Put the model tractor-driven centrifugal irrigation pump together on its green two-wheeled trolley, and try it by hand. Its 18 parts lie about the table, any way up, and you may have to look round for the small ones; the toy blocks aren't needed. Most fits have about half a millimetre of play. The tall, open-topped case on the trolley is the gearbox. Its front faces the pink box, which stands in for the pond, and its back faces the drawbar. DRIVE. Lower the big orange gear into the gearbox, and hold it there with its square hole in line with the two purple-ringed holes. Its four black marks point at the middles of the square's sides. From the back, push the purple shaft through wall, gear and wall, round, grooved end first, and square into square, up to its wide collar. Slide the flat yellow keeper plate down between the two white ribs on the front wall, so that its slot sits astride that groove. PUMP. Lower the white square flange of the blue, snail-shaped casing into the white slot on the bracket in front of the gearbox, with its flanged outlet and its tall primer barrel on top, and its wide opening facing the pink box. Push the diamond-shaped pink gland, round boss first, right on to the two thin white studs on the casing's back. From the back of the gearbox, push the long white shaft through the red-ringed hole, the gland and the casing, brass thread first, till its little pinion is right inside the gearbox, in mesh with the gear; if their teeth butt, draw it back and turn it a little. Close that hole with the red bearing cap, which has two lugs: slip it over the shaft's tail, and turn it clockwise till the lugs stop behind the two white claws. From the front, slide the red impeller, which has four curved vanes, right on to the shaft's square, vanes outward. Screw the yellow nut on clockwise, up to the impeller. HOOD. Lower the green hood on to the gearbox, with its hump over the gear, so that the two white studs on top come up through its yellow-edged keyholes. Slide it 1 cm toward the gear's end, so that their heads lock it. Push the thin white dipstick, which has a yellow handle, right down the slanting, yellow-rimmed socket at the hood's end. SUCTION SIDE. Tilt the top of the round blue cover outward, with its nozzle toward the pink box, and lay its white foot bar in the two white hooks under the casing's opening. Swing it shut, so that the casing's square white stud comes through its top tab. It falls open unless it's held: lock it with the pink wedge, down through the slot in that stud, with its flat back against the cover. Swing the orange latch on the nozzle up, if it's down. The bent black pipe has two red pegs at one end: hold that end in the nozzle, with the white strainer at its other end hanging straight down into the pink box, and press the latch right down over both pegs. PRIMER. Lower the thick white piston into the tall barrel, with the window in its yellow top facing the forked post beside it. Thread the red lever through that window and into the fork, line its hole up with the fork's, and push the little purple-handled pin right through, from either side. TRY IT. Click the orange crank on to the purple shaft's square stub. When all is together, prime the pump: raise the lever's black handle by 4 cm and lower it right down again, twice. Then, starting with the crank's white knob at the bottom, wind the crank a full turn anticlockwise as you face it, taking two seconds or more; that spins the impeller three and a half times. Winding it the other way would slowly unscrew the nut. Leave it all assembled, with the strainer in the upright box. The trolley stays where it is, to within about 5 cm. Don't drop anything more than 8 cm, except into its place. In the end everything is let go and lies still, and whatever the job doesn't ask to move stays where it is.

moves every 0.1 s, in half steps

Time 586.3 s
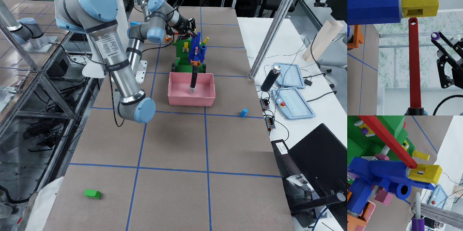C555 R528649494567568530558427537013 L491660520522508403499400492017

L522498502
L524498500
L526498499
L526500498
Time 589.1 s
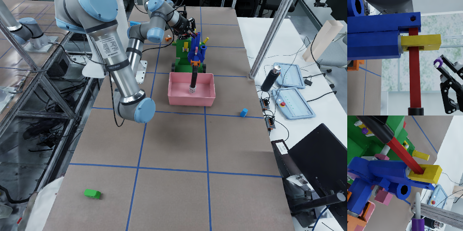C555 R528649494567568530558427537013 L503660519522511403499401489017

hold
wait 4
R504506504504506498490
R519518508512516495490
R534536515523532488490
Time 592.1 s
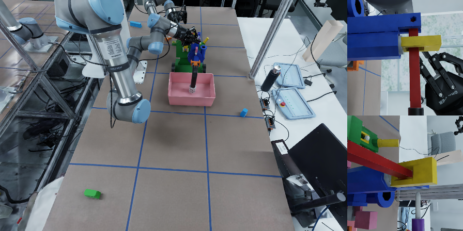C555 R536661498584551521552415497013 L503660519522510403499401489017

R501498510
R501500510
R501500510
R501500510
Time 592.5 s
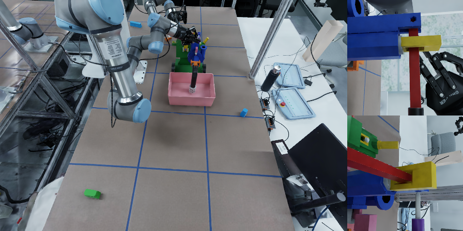C555 R536660499584551521552415497013 L503660519522510403499401489017

R501500510
R501500510
R501500508
R501500508
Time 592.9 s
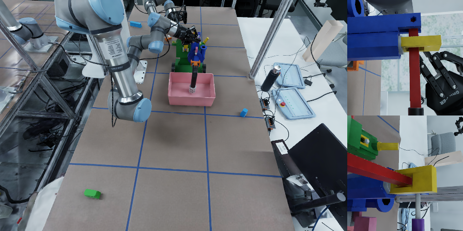C555 R536660500584551521552415497013 L503660519522510403499401489017

R501500510
R501500510
R501500510
R501500508
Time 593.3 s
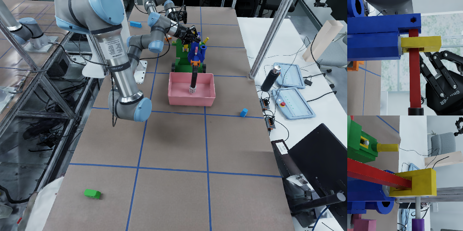C555 R536660500584551521552415497013 L503660519522510403499401489017

R501500506
R500500504
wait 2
R500500504
R500500504
R501500506
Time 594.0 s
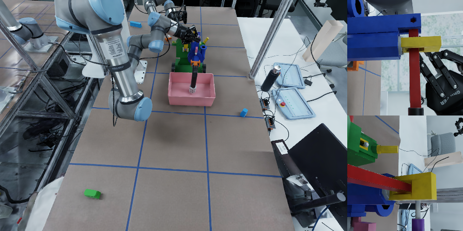C555 R536660501584551521552415497013 L503660519522510403499401489017

R501500506
R501500506
R501500506
R501500506
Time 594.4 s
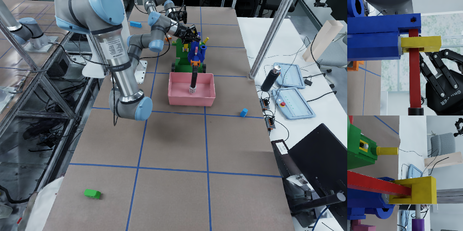C555 R536660502584551521552415497013 L503660519522510403499401489017

R500500504
R500500504
R500500504
R501500506
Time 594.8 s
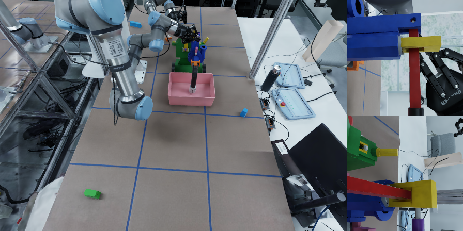C555 R536660503584551521552415497013 L503660519522510403499401489017

R500500504
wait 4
R500500502
R500500504
R501500506
R499500508
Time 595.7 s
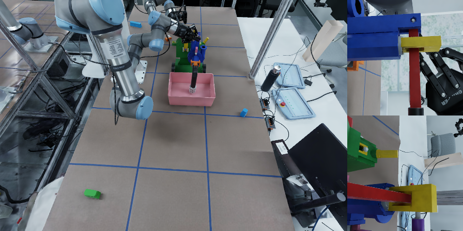C555 R536660504584551521552415497013 L503660519522510403499401489017

R499500508
R499500508
R501500508
R501500508
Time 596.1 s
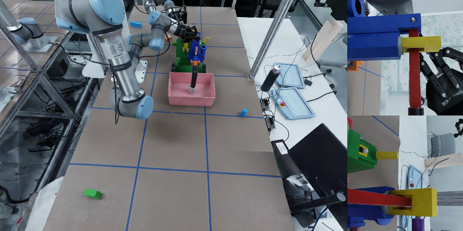C555 R536660505584551521552415497013 L503660519522510403499401489017

R501500506
R501500506
R501500508
R501500508
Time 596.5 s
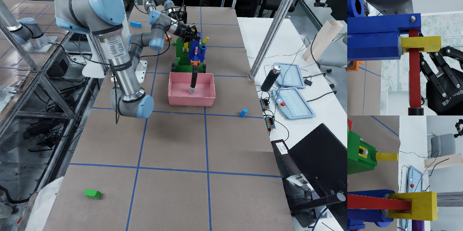C555 R536660506584551521552415497013 L503660519522510403499401489017

R501500508
R501500506
R500500504
hold
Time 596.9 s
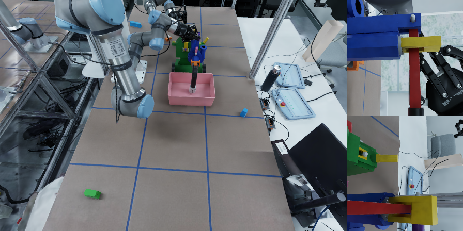C555 R536660506584551521552415497013 L503660519522510403499401489017

hold
hold
R498500502500502500533 L500500500500500500540
R498500500500502500533 L500500500500500500540
R498500500500502500533 L500500500500500500540
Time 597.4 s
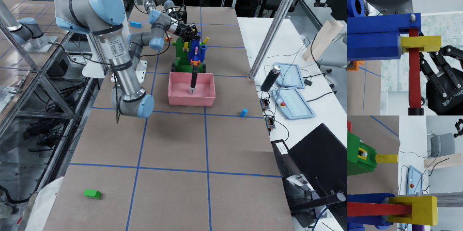C555 R536660507584551521552415497016 L503660519522510403499401489018

R498500500500500500533 L500500500500500500540
R494490499500500500526 L497496512500500500540
R487480495500500500512 L496492522500500500538
R481470494 L493488533500500500524
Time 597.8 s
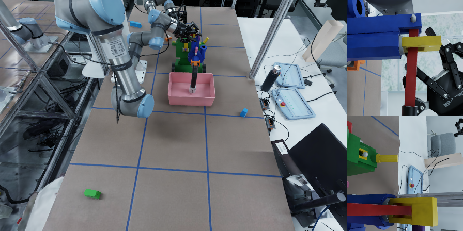C555 R536660507584551521552415497046 L503660520522510403499401489057

R477466494 L492484541500500500514
R475466494 L492484541500500500514
R482474496 L492482541500500500508
R488482497 L492480541
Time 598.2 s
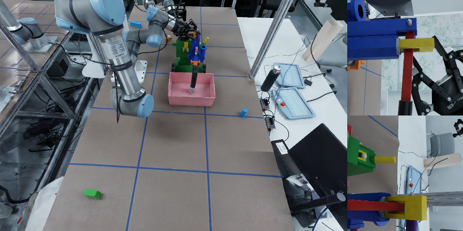C555 R533656506584551520552415497046 L502659524522511403499401489071

R494488497 L492478541
R498494498 L492478539
R498496498 L493480535
L493482533
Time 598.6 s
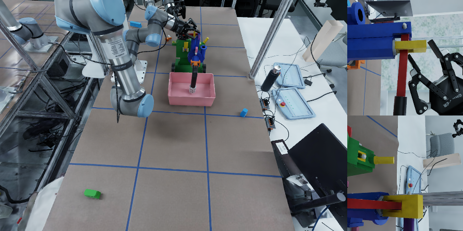C555 R532655506584551521552415497046 L501657529522511403499401489071

L496486524
L496488522
L496488522
L496490522
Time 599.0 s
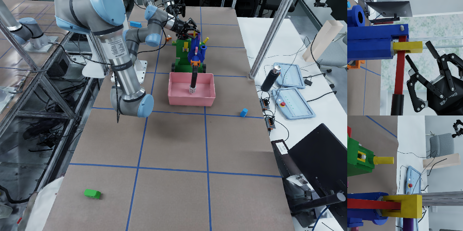C555 R532655506584551521552415497046 L500655532522511403499401489071

L496490522
L496490520
L496490518
L498492516
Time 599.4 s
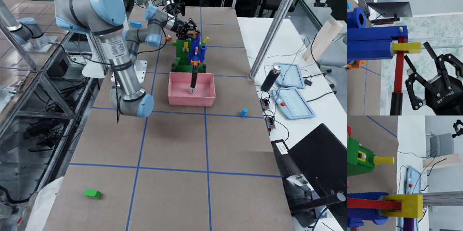C555 R532655506584551521552415497046 L500654535522511403499401489071

L497492514
L497492514
L497494512
L497494512
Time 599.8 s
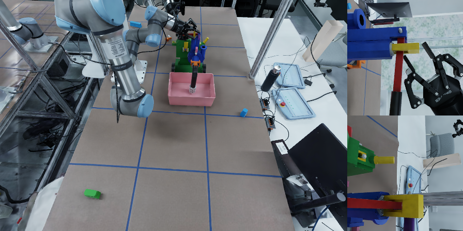C555 R532655506584551521552415497046 L500654536522511403499401489071

L499494510
L499494510
L499494510
L499494508
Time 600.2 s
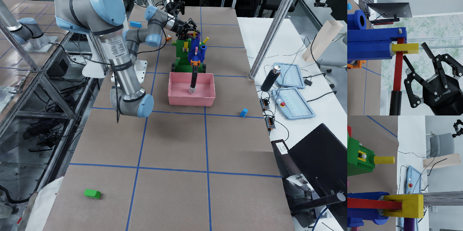C555 R532655506584551521552415497046 L499654537522511403499401489071

L499494508
L499494508
L499494508
L499494508
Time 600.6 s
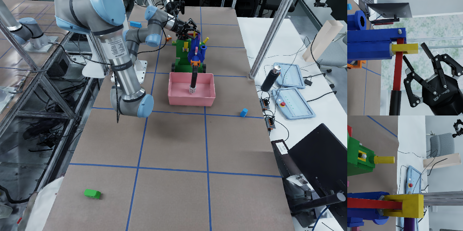C555 R532655506584551521552415497046 L499653538522511403499401489071

L499494510
L499494510
L499494508
L499494506
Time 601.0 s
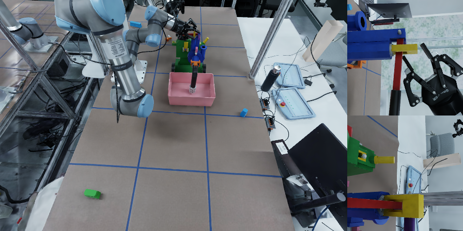C555 R532655506584551521552415497046 L499653539522511403499401489071

L498496502
L498496502
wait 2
L502510504504500502500
L506546518517500504500
L512600539535502511500
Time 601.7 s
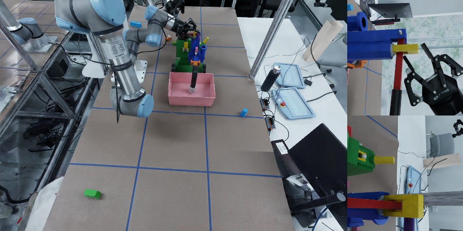C555 R532655506584551521552415497046 L499654540522513403499401487071

L517662575556502517500
L518720621577500527500
L515686609565500524500
L509718654578498535500
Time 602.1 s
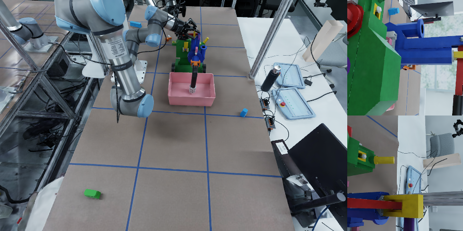C555 R532655506584551521552415497046 L501676551519539410508408462071

L496734705587494546500
L493690675572494539500
L478704727581490550500
L479646675560492538500
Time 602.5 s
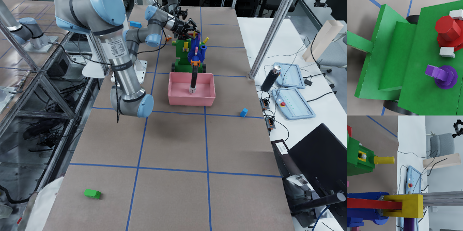C555 R532655506584551521552415497046 L501701573511568428523428435071

L460658727567486552500
L465614676550488541500
L441622727560480555500
L417616763567474566500
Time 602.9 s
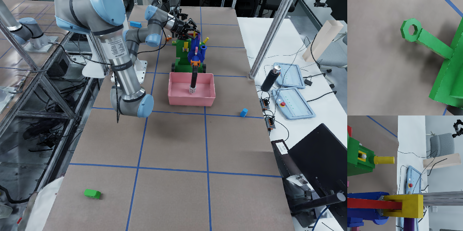C555 R532655506584551521552415497046 L496717598500585448539452422071

L429590718554476555500
L408578736554470563500
L398556731550466563500
L391542723549462566500
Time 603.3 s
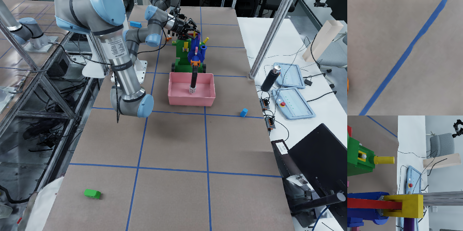C555 R532655506584551521552415497046 L485727627481593468557484420071

L396526697542464560500
L418514649533470547500
L443506596521480530500
L467502555512488517500
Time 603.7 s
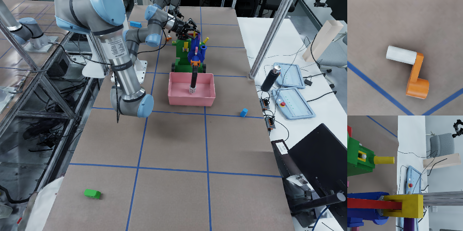C555 R532655506584551521552415497046 L475730646466591478568508427071

L483500528505494510500
L491500515502496504500
L495500507
L498500504
